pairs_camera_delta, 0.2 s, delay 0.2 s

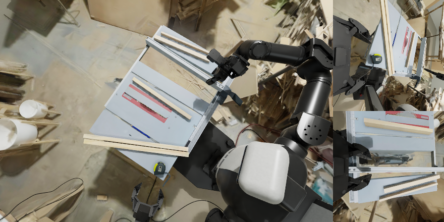R 261 -201 963, -22 0 98, 57 -81 12, 56. L -78 382 830, 19 -49 85, 95 29 -4, 92. Camera 1023, 0 -15 -99

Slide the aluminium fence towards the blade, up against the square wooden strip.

R: position x=+17 y=-9 z=-2 rotation rx=+0.1 ry=+0.0 rz=+0.2 grip=+2 | L: position x=+0 y=+0 z=+0 rotation rx=+0.0 ry=-0.1 rz=+0.0
